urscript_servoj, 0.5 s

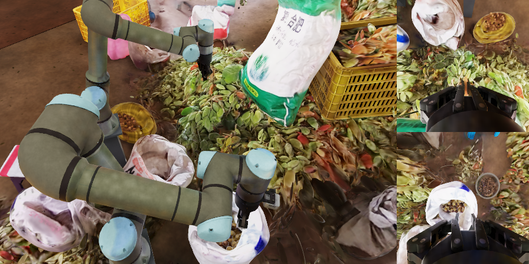R joints 62 -102 117 -104 -96 -174, 390 -437 532, -7 -8 -99, -55 -83 10, 35. L joints 80 -74 97 -114 -91 -17, 591 377 474, 0 0 -100, -13 99 0, 8. Camera 135 -687 1368, 24 60 -76, 93 -36 1
servoj([1.0798, -1.7733, 2.0361, -1.8151, -1.6706, -3.0297]) # right
rq_move(154) # right
servoj([1.3934, -1.2952, 1.6994, -1.9891, -1.5812, -0.3005]) # left
rq_move(231) # left

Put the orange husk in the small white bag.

rq_move(156) # right
servoj([1.1189, -1.2877, 2.0083, -2.2966, -1.5820, -0.0269]) # left
rq_move(255) # left
